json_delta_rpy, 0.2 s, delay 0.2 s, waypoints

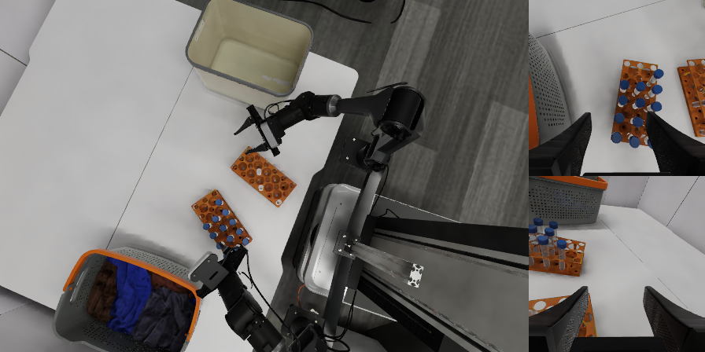R 396 -165 181, 63 68 -38, 78 -57 27, 59. L 340 168 225, 55 -22 -80, -37 -93 0, 59. Camera 270 8 1033, 3 -12 -99, -92 -39 1

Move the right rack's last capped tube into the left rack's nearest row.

{"done": true}
